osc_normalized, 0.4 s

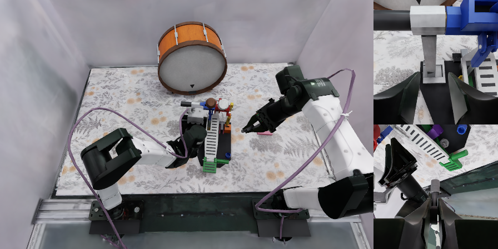R 225 -175 231, 15 40 -90, -75 -55 -37, 9. L 332 2 103, 96 -14 -25, -14 -99 1, 42. Camera -126 23 853, 51 2 -86, 0 -100 -2

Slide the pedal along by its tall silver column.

[0.011, 0.071, -0.279, -0.036, 0.178, -0.117, 1.00, -0.002, -0.001, 0.000, 0.000, 0.000, 0.000, 0.06]
